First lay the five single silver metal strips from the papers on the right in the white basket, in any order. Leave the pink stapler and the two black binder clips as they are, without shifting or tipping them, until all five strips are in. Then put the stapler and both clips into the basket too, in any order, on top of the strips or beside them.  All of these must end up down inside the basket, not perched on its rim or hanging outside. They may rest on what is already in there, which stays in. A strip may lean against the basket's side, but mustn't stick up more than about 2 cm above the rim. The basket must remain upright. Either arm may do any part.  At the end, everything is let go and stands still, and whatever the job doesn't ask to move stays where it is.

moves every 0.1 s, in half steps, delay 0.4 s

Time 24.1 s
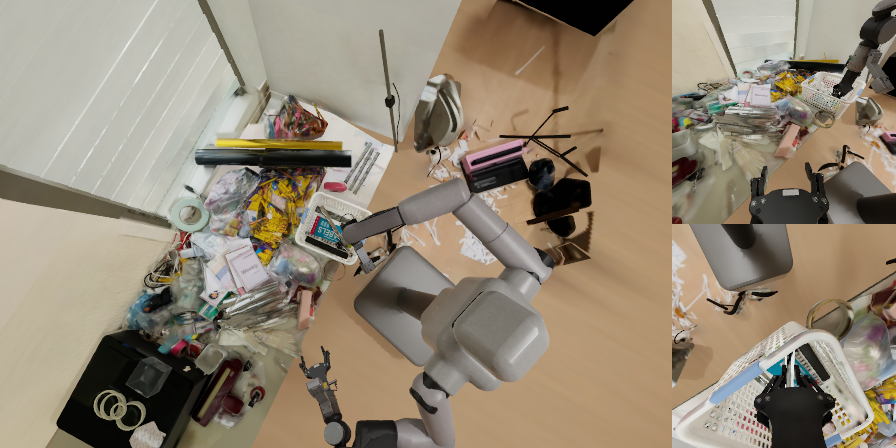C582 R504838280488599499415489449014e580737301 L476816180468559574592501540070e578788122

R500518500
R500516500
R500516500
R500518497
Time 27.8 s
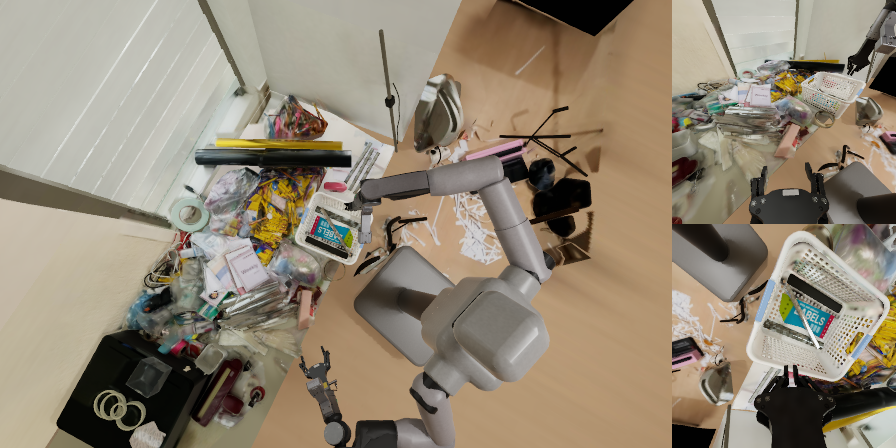C582 R513816310484599502401484499007e600727315 L476816180468559574592501540070e578788122

R517528552499520501500
R519526550499518501500
R519532545500516500500
R516540548499514501500
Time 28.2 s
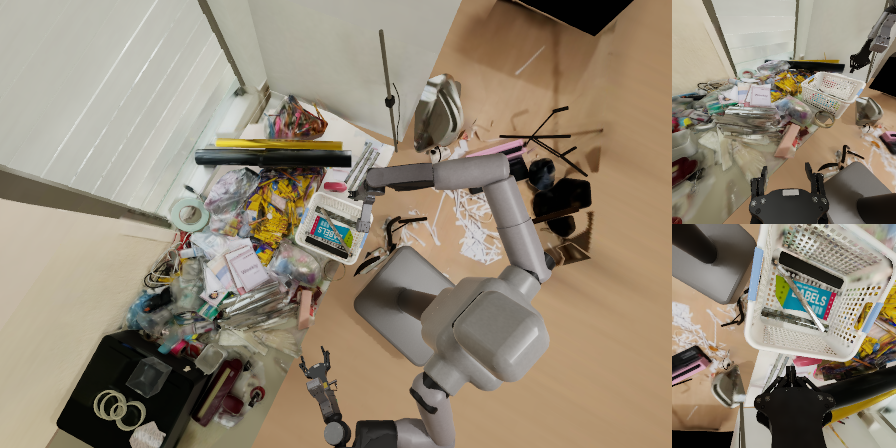C582 R516818320483598504403482515000e604727317 L476816180468559574592501540070e578788122

R520544549499514499500
R519546550499514499500
R516548550499514501500
R519548547500514500500
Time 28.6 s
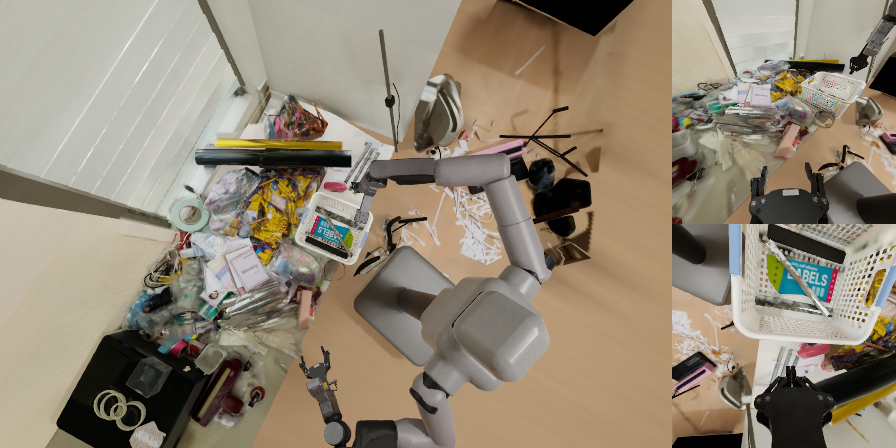C582 R519824331482598506405481526000e606731318 L476816180468559574592501540070e578788122

R522550547500514500500
R519550547499512501500
R519546545499512499500
R512528528499508499500
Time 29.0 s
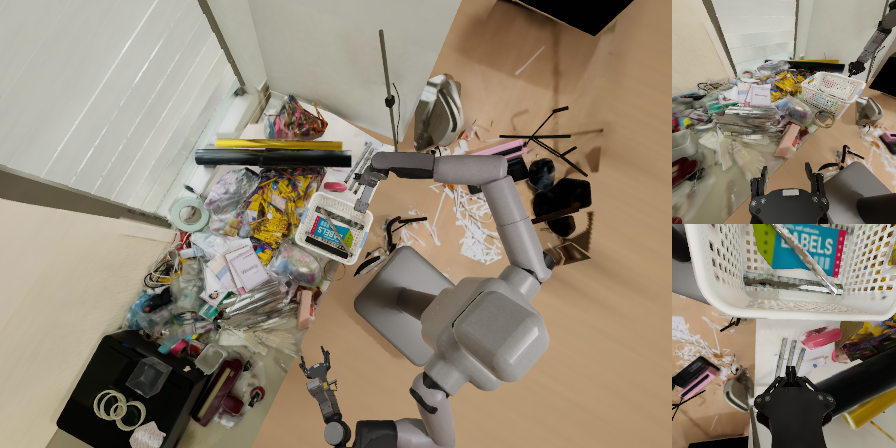C582 R522833341482598508409480535000e606737319 L476816180468559574592501540070e578788122

R505524518500506500500
R505524521
R506522520500506500500
R506518517
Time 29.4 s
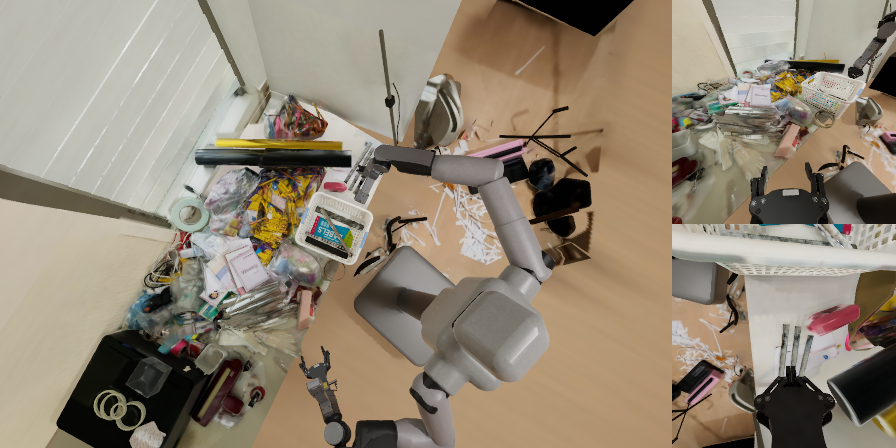C582 R525841349482598509412480542000e606742319 L476816180468559574592501540070e578788122

R503516511499504501500
R502512510
R502510507500502500500
R502508507
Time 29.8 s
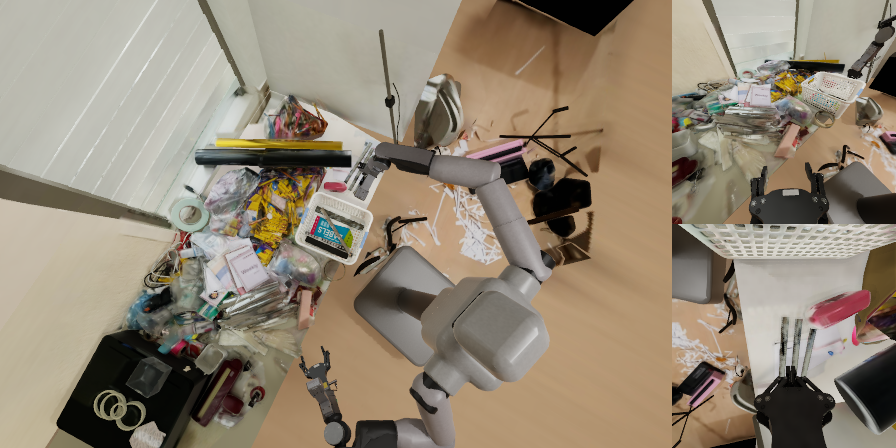C582 R527845354482598510413480545000e605745318 L476816180468559574592501540070e578788122

R502510507500502500500
R502510510500504500500
R499506504
hold
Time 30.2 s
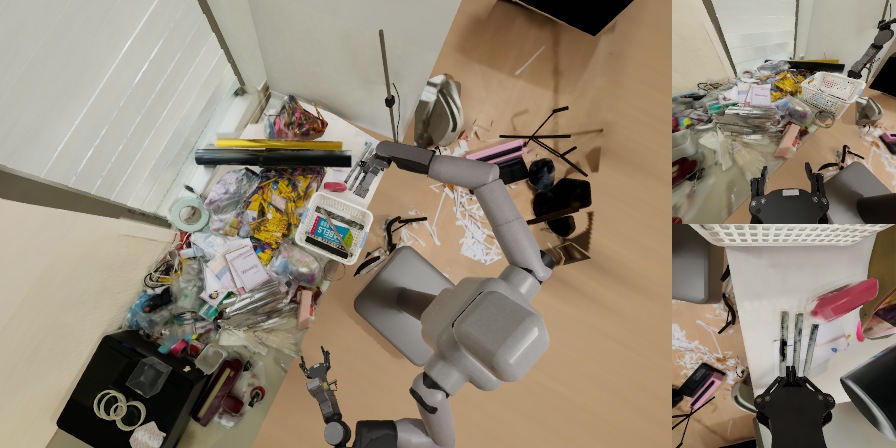C582 R527847356482598510414479547000e604746318 L476816180468559574592501540070e578788122

R497500497
R497500497
R497500497
R497500497
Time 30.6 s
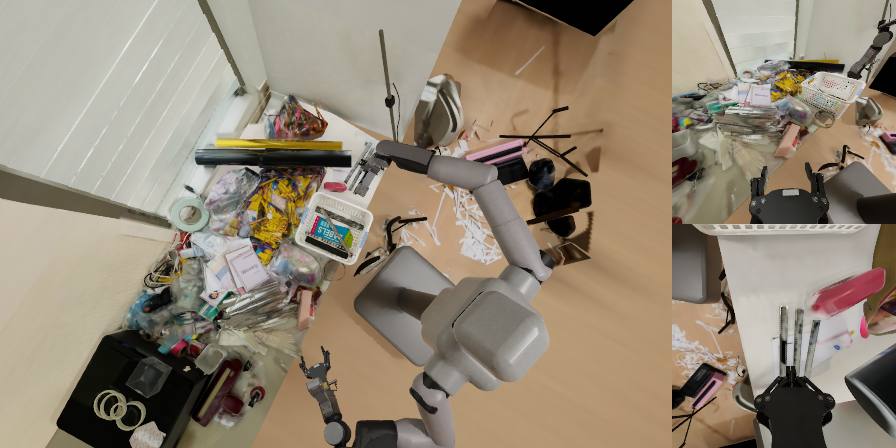C582 R528848357482598511415479548000e604748317 L476816180468559574592501540070e578788122

R497498497
R497498497
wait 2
R497510497
R498520496
R503528494
R507530496
R512520492500494500500
R522518485499488499500
R525516485498490496500
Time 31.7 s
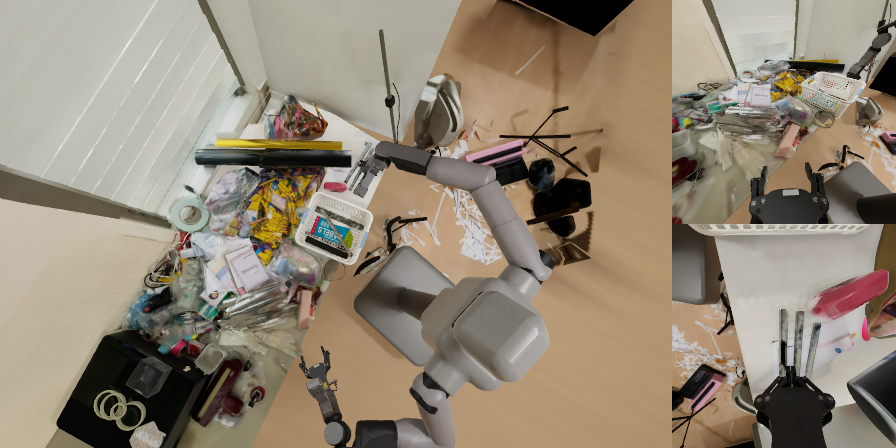C582 R527851356482598510415479548000e603749317 L476816180468559574592501540070e578788122

R522516488497494494500
R519494491498496496500
R518472492
R510476501
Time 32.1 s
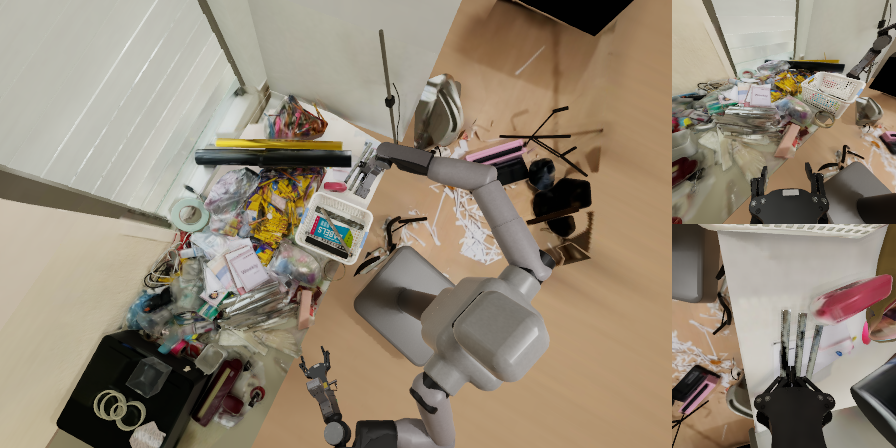C582 R527851356479597510414477545000e605749318 L476816180468559574592501540070e578788122

R502486507
R503500503
R503500503
R503500503
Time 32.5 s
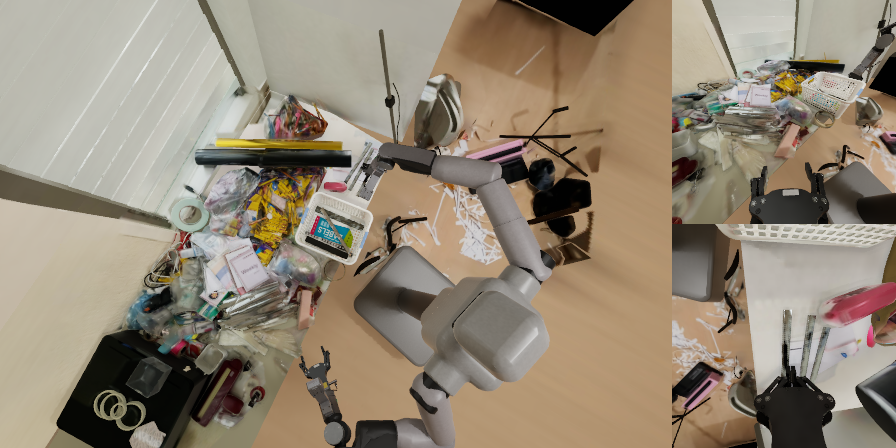C582 R530849354481598508412479543000e607747319 L476816180468559574592501540070e578788122

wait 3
R492500473495502490531
R484500444491504481531
R472500442492500485524
R474502443492500485506
R478502439489504482500
R474502443491502486500
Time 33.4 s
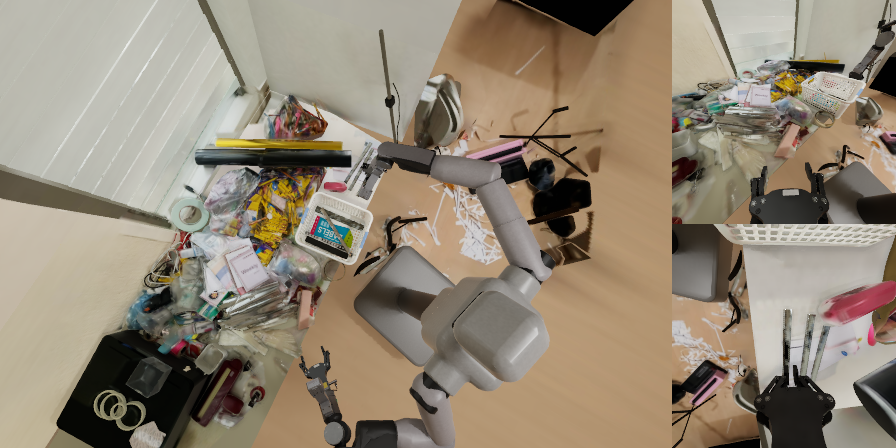C582 R530848352486599507412485545016e605746318 L476816180468559574592501540070e578788122

R485510472497500494500
R496520493
R500520500
R499518499
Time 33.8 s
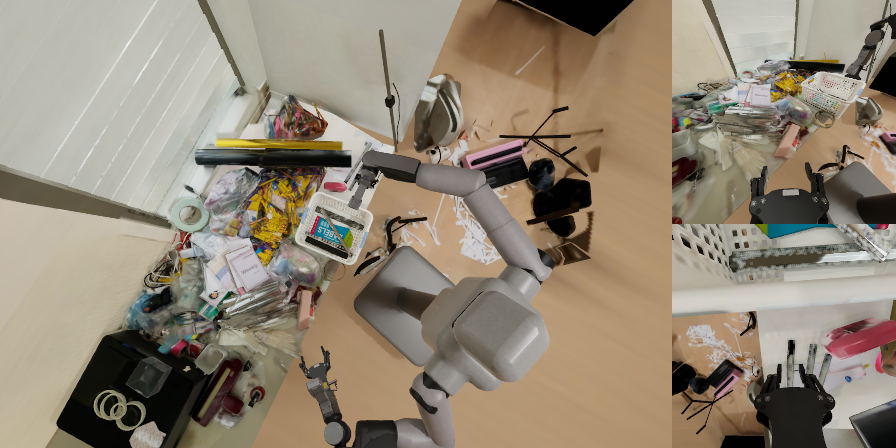C582 R525848338500600500411500546031e594748312 L476816180468559574592501540070e578788122

R499514499500500500485
R501512499500500500485
R500508500500500500475
R500504500500500500482
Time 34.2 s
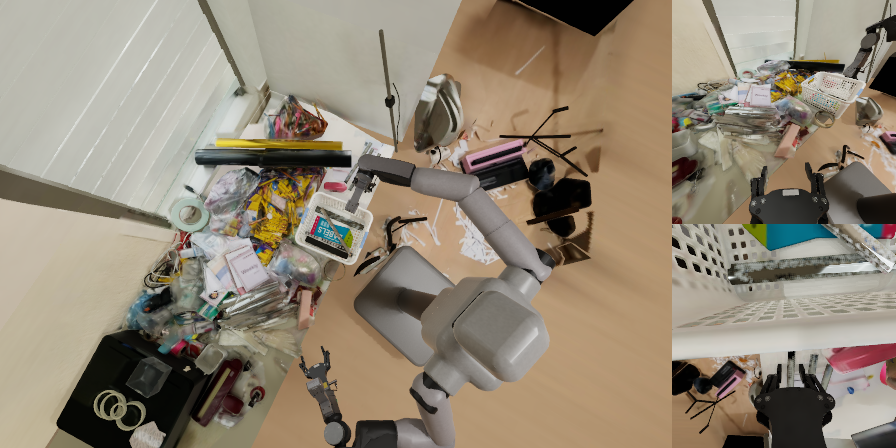C582 R524851338500600500412500547031e591750310 L476816180468559574592501540070e578788122

R501504499500500500487
R501504499500500500487
R500504497500500500487
R500490497
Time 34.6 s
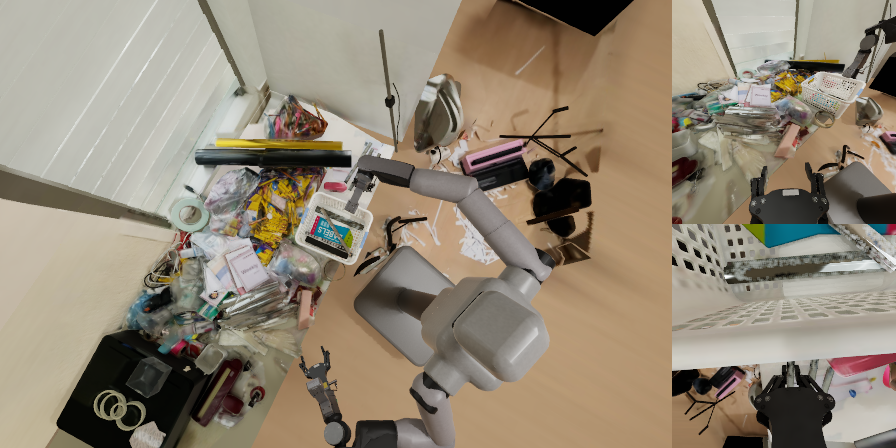C582 R524852338500600499412500547014e591751309 L476816180468559574592501540070e578788122

R501478499
R500458503
R500448503
R497464500
R497486500
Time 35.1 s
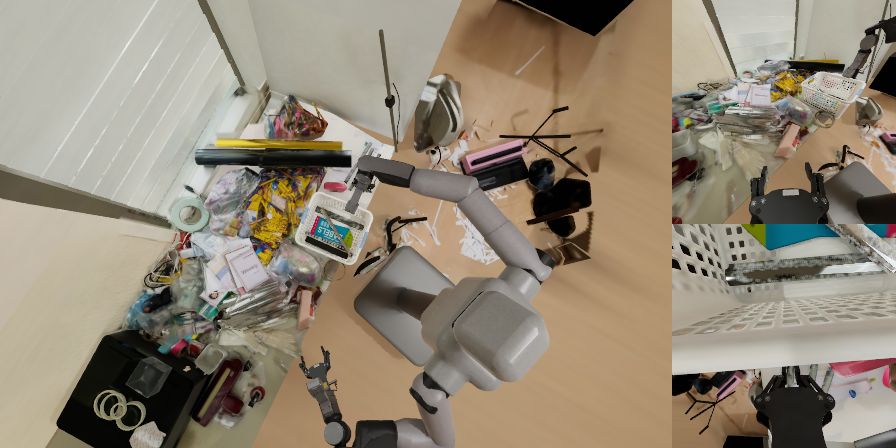C582 R524850337500600500411500547014e592750310 L476816180468559574592501540070e578788122

hold
hold
hold
R495452487500494500490
